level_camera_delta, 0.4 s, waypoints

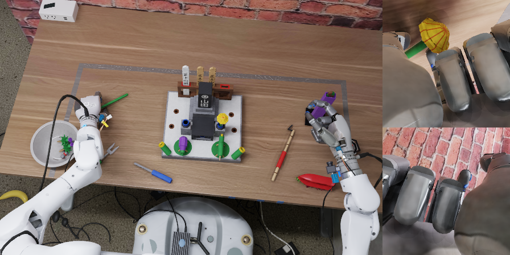R 335 1034 484, -86 -24 46, -37 -34 -87, 20, tips -23 -148 238, -20 -174 237, -2 -142 143, 18 -144 136, 36 -150 126. L -328 1338 641, 0 95 30, -51 -26 82, 26, tips -45 146 231, -45 180 232, -14 143 136, 7 145 130, 26 151 122. Camera 1352, 0 92 38, 100 0 0

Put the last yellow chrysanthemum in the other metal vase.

R500500500500500500502t500499500i500501500m500500500r500500500 L501501500500501500484t504506497i503492497m500500500l500500500
